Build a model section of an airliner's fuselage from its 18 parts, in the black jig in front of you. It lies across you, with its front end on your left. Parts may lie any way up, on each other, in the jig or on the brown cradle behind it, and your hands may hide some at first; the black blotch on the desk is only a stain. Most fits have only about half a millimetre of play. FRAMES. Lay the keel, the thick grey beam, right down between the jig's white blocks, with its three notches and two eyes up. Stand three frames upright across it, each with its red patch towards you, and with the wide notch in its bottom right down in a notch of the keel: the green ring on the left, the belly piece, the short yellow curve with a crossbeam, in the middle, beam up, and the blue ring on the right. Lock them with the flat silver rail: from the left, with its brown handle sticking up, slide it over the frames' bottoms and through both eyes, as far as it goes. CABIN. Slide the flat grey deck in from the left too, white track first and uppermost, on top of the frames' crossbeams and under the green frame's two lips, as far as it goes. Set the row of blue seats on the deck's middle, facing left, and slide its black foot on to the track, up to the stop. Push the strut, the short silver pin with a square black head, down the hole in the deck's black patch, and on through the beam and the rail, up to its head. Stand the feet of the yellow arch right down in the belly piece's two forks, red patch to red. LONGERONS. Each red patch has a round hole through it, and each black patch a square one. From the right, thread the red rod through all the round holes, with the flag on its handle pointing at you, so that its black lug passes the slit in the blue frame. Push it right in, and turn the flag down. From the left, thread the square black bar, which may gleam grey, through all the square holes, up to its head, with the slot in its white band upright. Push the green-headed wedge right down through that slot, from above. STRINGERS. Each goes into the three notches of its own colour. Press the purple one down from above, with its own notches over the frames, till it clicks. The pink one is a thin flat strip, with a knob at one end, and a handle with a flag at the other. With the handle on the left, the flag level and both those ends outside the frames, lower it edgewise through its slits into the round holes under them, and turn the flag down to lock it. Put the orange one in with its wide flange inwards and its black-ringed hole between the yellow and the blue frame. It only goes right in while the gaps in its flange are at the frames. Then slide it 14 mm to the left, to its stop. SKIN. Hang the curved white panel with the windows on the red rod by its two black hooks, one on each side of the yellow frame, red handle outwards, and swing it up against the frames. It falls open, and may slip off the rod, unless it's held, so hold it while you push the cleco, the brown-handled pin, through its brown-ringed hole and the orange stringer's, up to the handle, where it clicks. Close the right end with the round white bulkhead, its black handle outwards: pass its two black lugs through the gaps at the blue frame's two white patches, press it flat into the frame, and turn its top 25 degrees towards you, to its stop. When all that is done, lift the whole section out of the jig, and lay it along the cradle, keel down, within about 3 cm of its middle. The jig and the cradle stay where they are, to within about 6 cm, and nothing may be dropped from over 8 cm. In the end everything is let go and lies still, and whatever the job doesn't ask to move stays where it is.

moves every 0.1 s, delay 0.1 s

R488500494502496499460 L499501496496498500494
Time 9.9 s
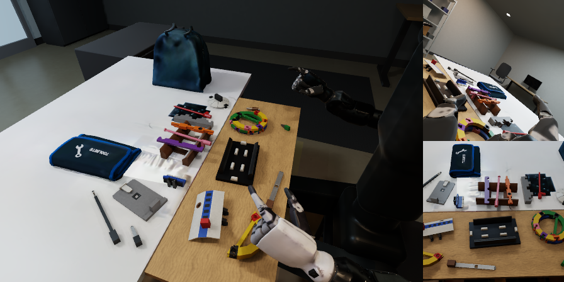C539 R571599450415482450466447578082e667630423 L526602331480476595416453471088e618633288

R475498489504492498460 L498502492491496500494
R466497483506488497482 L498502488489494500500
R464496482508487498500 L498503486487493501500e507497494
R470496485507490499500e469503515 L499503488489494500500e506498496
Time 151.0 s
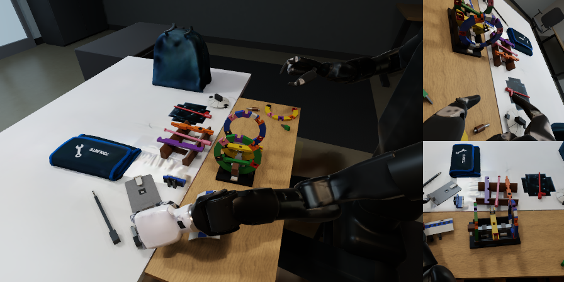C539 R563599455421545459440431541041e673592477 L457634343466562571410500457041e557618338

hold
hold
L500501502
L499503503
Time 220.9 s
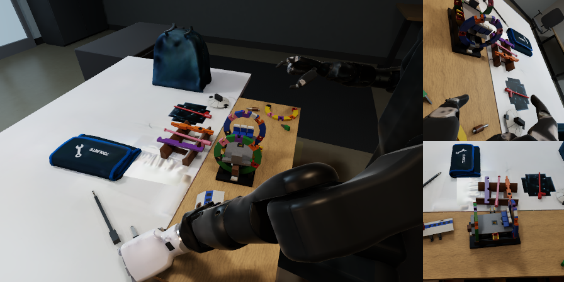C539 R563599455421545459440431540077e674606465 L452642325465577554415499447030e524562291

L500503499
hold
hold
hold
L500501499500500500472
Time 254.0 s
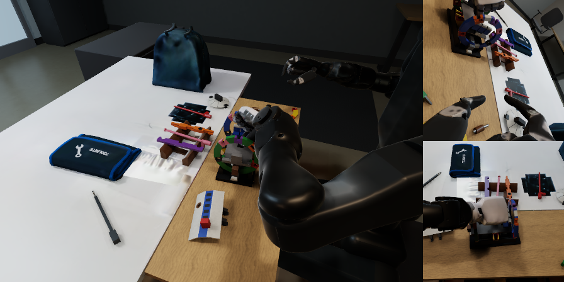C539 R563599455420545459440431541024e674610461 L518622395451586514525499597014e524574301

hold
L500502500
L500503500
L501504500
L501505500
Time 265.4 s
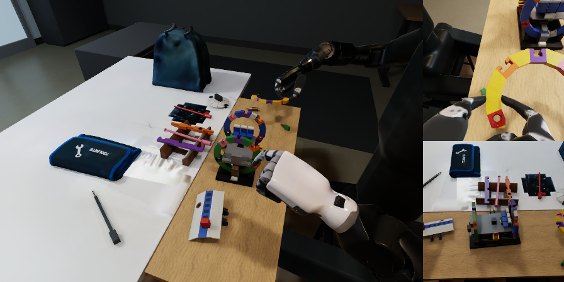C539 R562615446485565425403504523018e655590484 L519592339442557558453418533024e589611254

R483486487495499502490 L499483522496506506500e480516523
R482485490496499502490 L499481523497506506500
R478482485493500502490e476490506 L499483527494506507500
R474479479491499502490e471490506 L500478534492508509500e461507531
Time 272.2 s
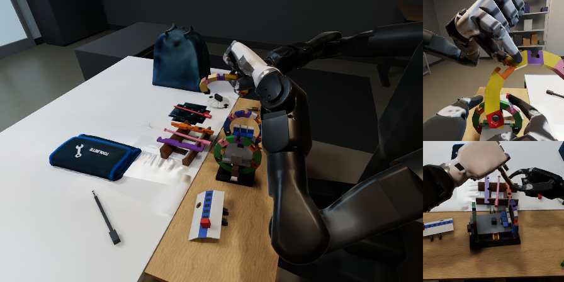C539 R519582408483506402402506518034e604579480 L508573402441563551512444582009e530592303

R501501499
hold
R502501499
R501501499
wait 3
R503500513
R504499527
R508501539503504502500
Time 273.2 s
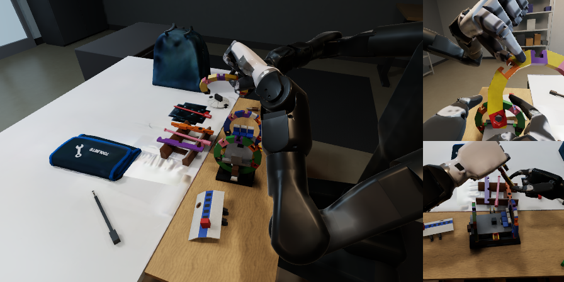C539 R520582409486506401401507515035e605578481 L508573402441563551512444582009e530592303

R513503542507508505500
R512505529506506503500
R517507522508507505500
R523509522513510508500 Le498495497
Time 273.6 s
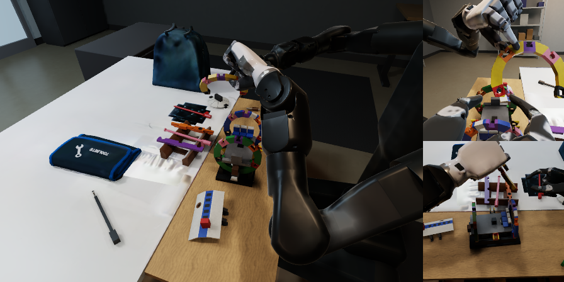C539 R524583422476515404403499524035e616575487 L508573402441563551512444582009e530592303

R530511522514510509500 Le498494497
R530513527514511508500
R530514526514511508500 L504504497496501502495
R531515525514511508500 L509510495491502503495
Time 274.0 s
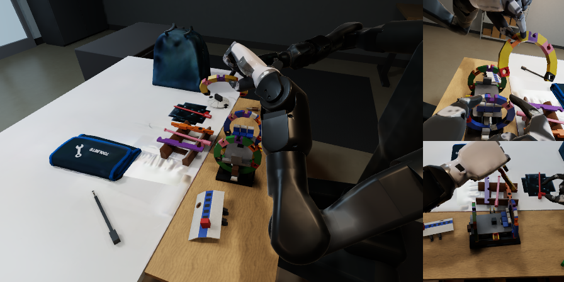C539 R533586430462527412408481534035e627573490 L508574402441563550512445583009e530590302

R532515525514511507500 L514516492486503505495
R532515525514511507500 L517519491484503506495
R531515524513511507500 L519521490482503507495
R531516524513511507500 L520523490482504507495e491475496
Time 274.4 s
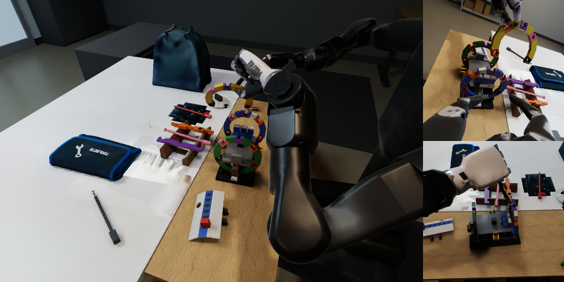C539 R545590440443539428419458542035e642571492 L513582399438569538517465592009e528586300

R532517523513511507500 L520523490482505507495e490473498
R530516522512510506500 L517520489482504507495
R521513514507507502500 L511512493488502505495
R518512512506506502500 L509510496492502504495
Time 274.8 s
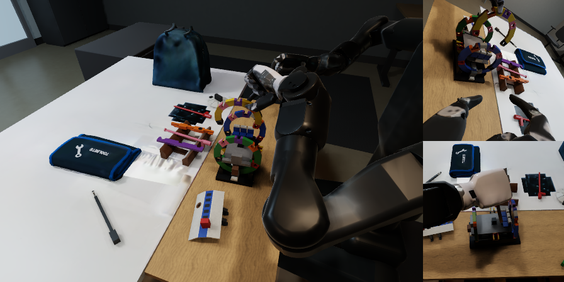C539 R554594448431543443429444543035e652570492 L520590395434571525524488596009e525579301

R516508512507506504500 L509513497492502503495e496487503
R516510512507506503500 L509514496492502502495e496486502
R513509509505504502500e515505496 L506510497494501502495
R511507507503503501500e513505496 L502508498497500501495
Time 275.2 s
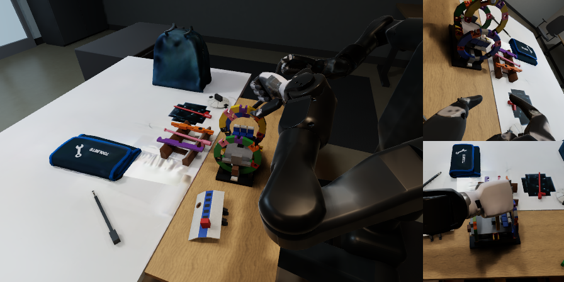C539 R558596451425544451435436542035e656570491 L523594394433571521527497596009e524576302

R508505507503503501500 L502509499
R507506505503503501500 L501510499
R506503505503503502500 L501511499e500497496
R506503505502503501500 L502511500e499496497
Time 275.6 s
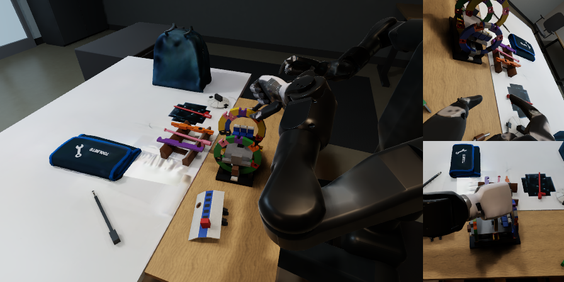C539 R562598453422544456438433541035e660571490 L523597394432571520526499596009e524576302

R506503505502503501500 L501510499
R504502504e510507496 L499505498
R503502503e508506496 L499503499
R502502502 L499502499
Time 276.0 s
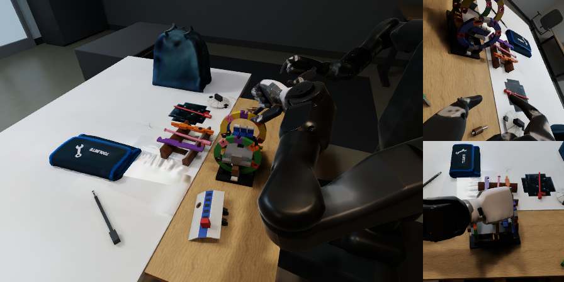C539 R563598455420544459441431541035e661571490 L524599394432571520527499596009e524576302

R502503500 L499501499
hold
L499502499
hold
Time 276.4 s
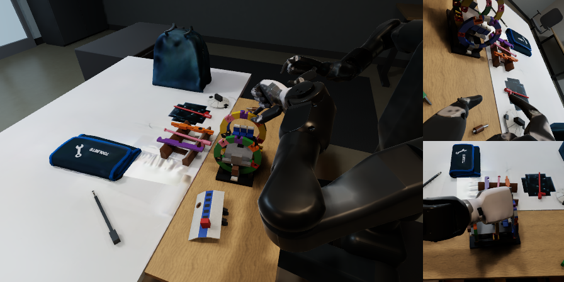C539 R563598455420544459440431541035e662572489 L524599394432571520527499596009e524576302

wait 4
L500501500
L501502500499501501495
L501503500
L500504500
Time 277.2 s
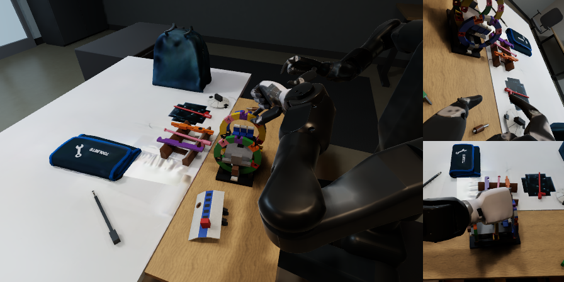C539 R563599455420545459440431541035e662572489 L523600394432570519527499596009e525576301

L500504500
L500505500498501500495
L501504500e498494501
L501503500
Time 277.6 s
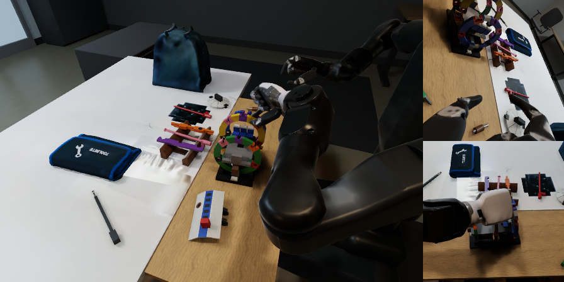C539 R563599455420545459440431541035e662572489 L523602394432571519527501596009e525576301

L500502500
L500502500
L500503501
L500504500
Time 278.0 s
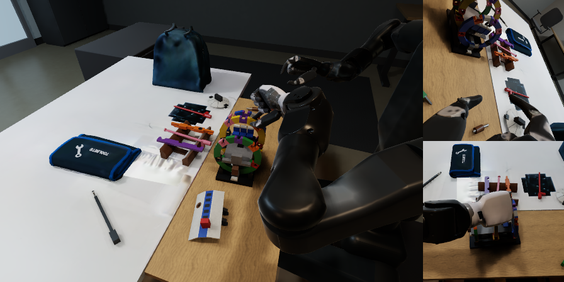C539 R563599455420545459440431541035e662572489 L523603394432570519528501596009e525576301

L500504500
L501505501
L501504501
L501505501
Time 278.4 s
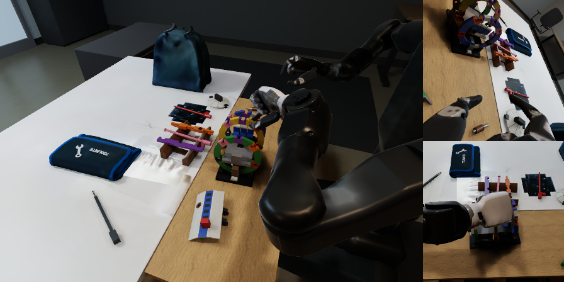C539 R563599455420545459440431541035e662572489 L523604394431570519528501596009e525577301

L501505500
L501506500
L501506499
L501507499e500499501
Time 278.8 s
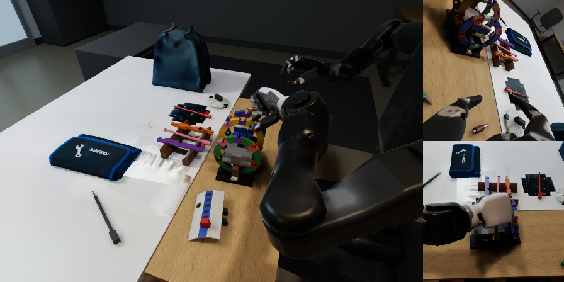C539 R563599455420545459440431541035e662572489 L523605394431570520528501596009e525578300

L500507500e499499501
L500506500
L501504500
L500504500
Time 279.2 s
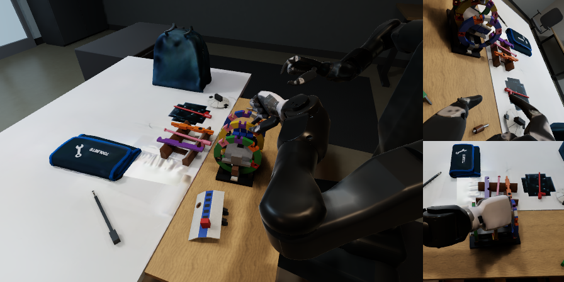C539 R563599455420545459440431541035e662572489 L523607394432570519528501596009e525578300

L500504501
L500505500
L500506500
L500506500
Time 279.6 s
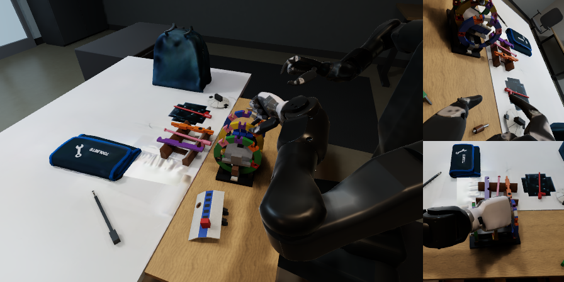C539 R563599455420545459440431541035e662572489 L523608394432570519528501596009e525578300

L500505500
L500503500
L500500500
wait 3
L500501500500500500530
L500501500500500500530
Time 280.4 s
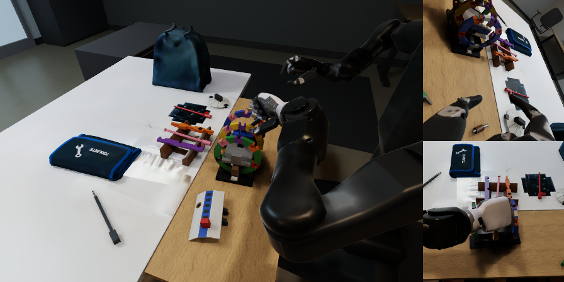C539 R563599455420545459440431541035e662572489 L523609394432570519528501596013e526579300

L500501500500500500519
L501500500500500500505
hold
hold
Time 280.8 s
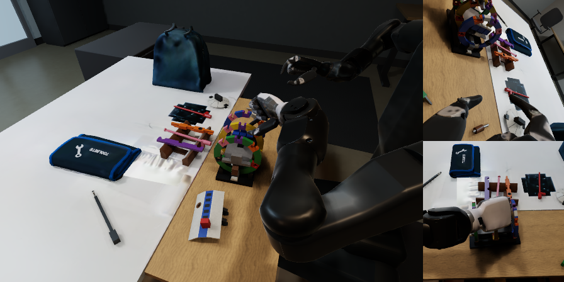C539 R563599455420545459440431541035e662572489 L523609394431570519527501596029e526579300

hold
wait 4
R494503500505499500491 L509491498
R488506500509498500491 L518481495
R481508500514497500500 L521478489504499499500
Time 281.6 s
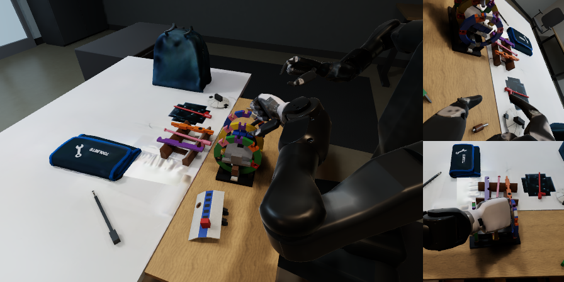C539 R563600455421546460440430538033e661573489 L525608392432571517526502596030e526579300

R477508499516496500500 L517478484509497498500
R474509500518496501500 L509490474512493495500
R473509500519496501500 L499500466514490492500
R472509500519496500500 L496508462514489491500
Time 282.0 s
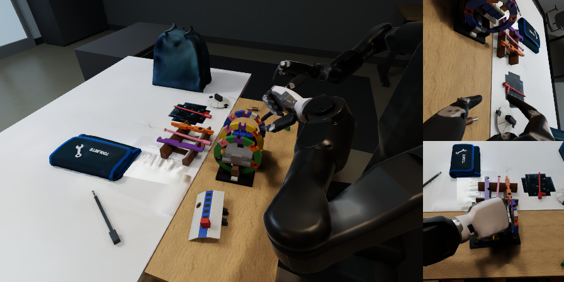C539 R554606455423557470438423514031e654576490 L530600386434571525519484597030e529582292

R472508499519496501500 L495509461514489491500e538534445
R471508499519496501500e477512498 L497510461514489490500e544535447
R471509499519496500500e477513497 L497511461514489490500
R472508500518496501500 L497512461513489490500
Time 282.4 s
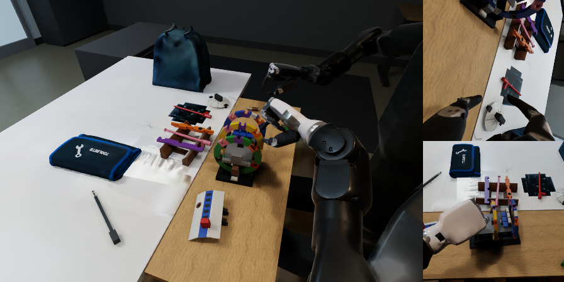C539 R546611455426564480436423491031e647579490 L528600375438572532506464593030e540592276

R472507500518496501500 L496511460513488491500e553521455
R472509499519496500500 L496510461514488491500e557522460
R471508498519496501500 L498512461514489490500
R471508498519496501500e475510494 L498514461513489489500
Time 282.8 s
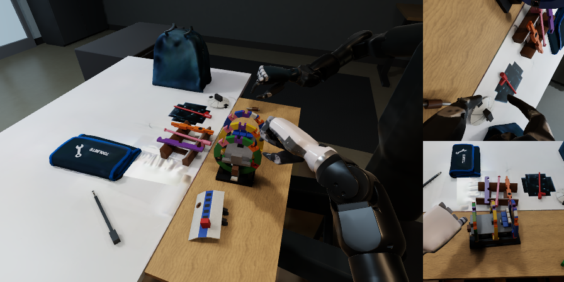C539 R537616455426567493438429468031e638582489 L527601362441570540490445583030e558599261

R471508499519496501500e476511493 L495513460512488490500e556510472
R472508498517496500500 L496512461513488490500e558513478
R472509497518496500500 L497512462514488490500
R472508497519495500500 L498512463514488490500
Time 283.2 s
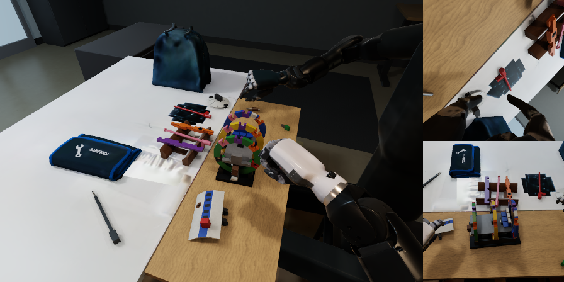C539 R526622456426567510440443444031e628585486 L525603347443567547471430565030e579602250

R472508496519495500500e473506491 L497511463513488490500e552508490
R471508497519495500500e474507489 L497510463513489491500e553511495
R472509496517496500500 L497509464515489491500
R472509497518496500500 L497509463515488491500
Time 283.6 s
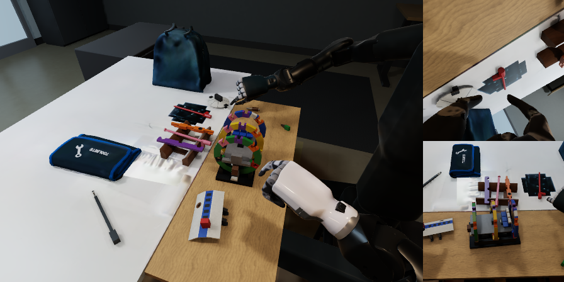C539 R517626456426564522443458429031e619586483 L524604336444564553456423547030e594604247

R472509496519495500500 L497509464514489491500e544510505
R472509496519495500500 L497508465514489491500e544513510
R472508495519495500500 L496507464515488492500
R472510497516496500500 L497506465515488492500
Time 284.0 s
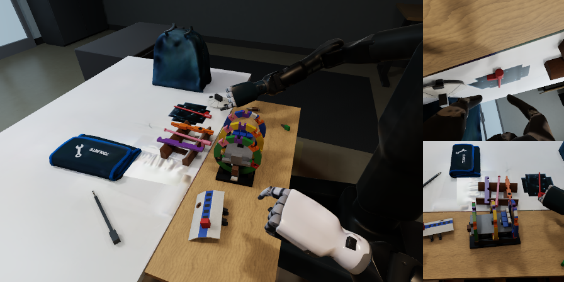C539 R508631456425557533448479417031e609586479 L522606323444559558442422523030e609607249

R473510499512497500500 L498506468513490492500e530507510
R481507499507498500500 L499504478508493495500e522509512
R485505500e488507488 L498503482507494496500
R488505502e491507489 L499503484508495496500
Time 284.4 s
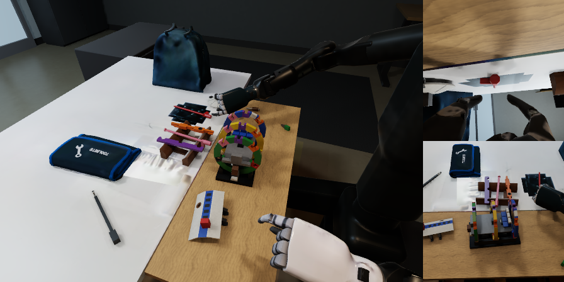C539 R500636457424552539450492413031e600587474 L521607313442554561434425504030e618609252

R489506503 L498502484506495497500
R493508502 L499502486505495498500
R495504500 L499501491503497499500e508507509
R498501499 L499501493503498499500e508508509
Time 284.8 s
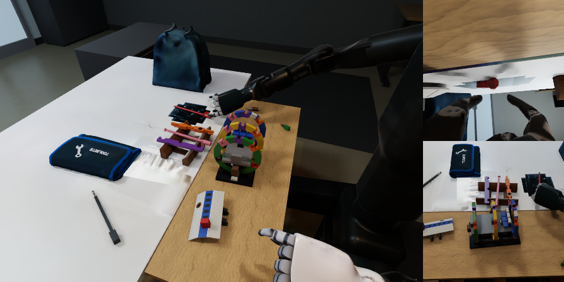C539 R497638458424551539450492414031e597589471 L521608308440551562431428494030e622610253

L499501492504497498500
L499501491504497498500
L499501491503497498500
L499502491503497498500
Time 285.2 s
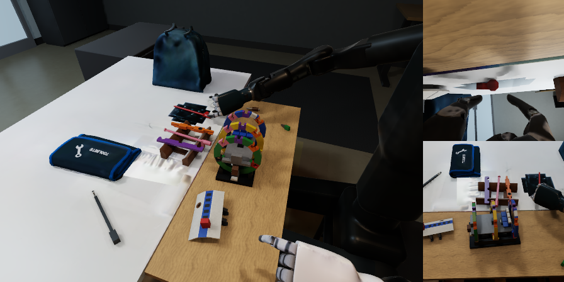C539 R497638458424551539450492414031e597589470 L521608306440549563430429489030e624612255

L499501494
L499501497e502503504
Le502503504
hold
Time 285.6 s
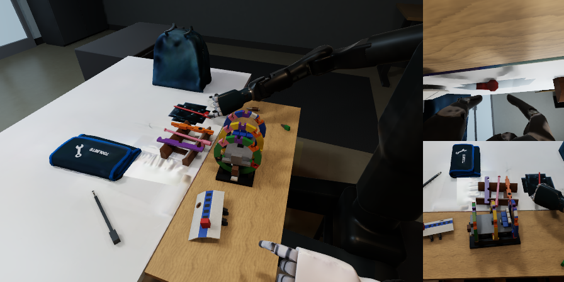C539 R497638458424552539450492414031e597589470 L521608304439549563429431486030e625612256

hold
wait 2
R498502501
R496503501
R495504502
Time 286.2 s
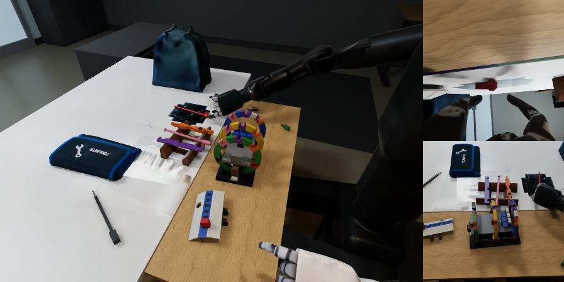C539 R496638458424551539451492413031e596589470 L521608304439549562429431485030e625613257

R495504502
R496505502
R496504503
R495504502
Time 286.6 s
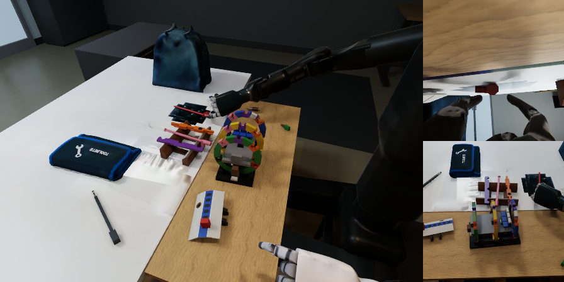C539 R494640459423551539451492413031e595590468 L521608304439549562429431485030e625613257

R495502502
R495502501
R495502502
R497504502
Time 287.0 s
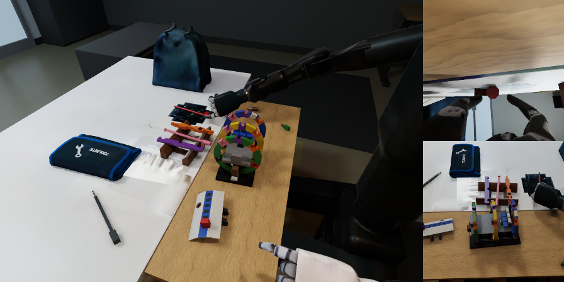C539 R493641460423551539451492413031e593590466 L521608304439549562429431485030e625613257

R499506500
R500506499
R500504499
R500502500
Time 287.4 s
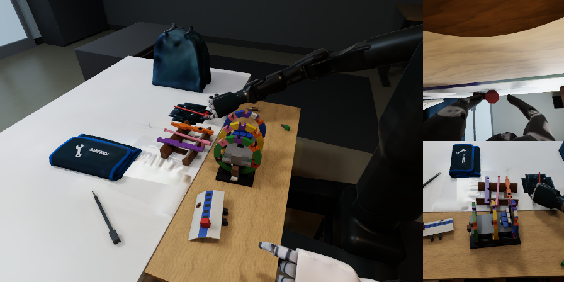C539 R492642460423551539451492413031e592591465 L521608304439549562429431485030e625613257

hold
hold
hold
R501501500500500500472
R500500501500500500472
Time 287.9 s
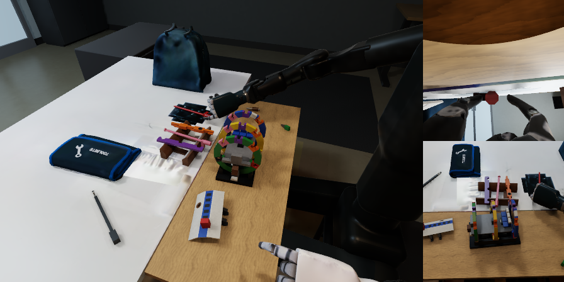C539 R492642460424552539451492413022e592591464 L521608304439549562429431485030e625613257

R500500501500500500491
R500500501500500500491
R500500500500500500491
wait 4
R500487500
R499473501
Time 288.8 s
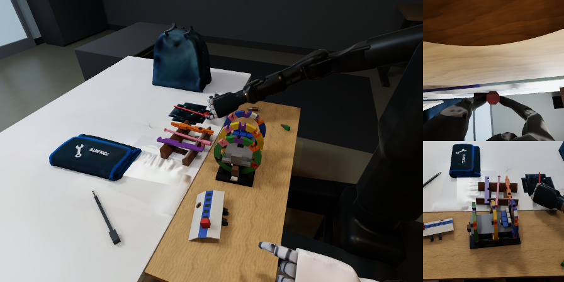C539 R492642459424552539451492413014e593590466 L521608304439549562429431485030e625613257

R505460492497497501491
R509450492494496503491
R519452481489492504491
R526458474486489504491
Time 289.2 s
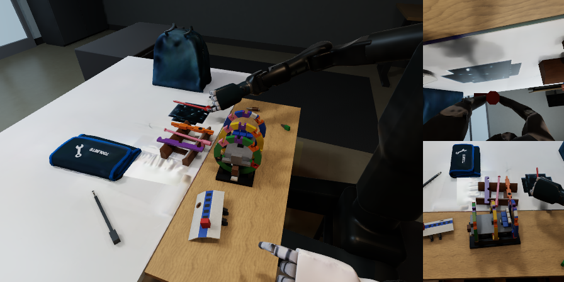C539 R496626453420553529457483411014e598585473 L521608304439549562429431485030e625613257

R531465470485488504491
R533471469485488503491
R530477473486490502491
R526481476488491502491
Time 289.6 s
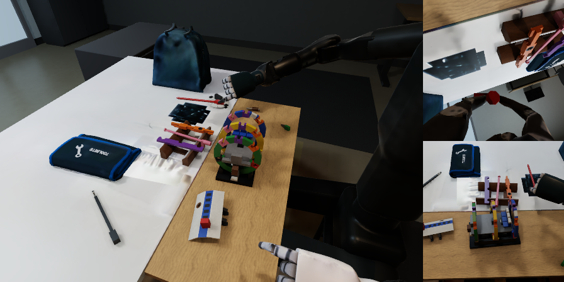C539 R506613440415552505473463411014e606582479 L521608304439549562429431485030e625613257

R522485479490492502491
R523486478489492501491
R524485476488492501491
R522487479490492502491
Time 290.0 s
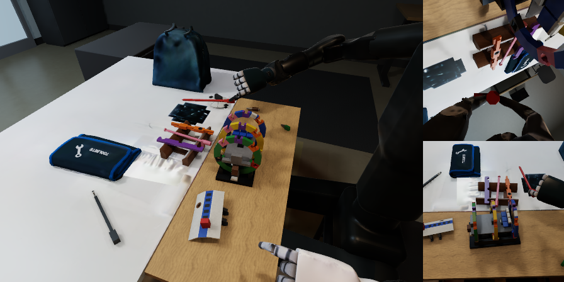C539 R514607431414549487483449416014e611583481 L521608304439549562429431485030e625613257

R522488478489492502491
R523488476488491502491
R521490477490492502491
R521492477489492501491
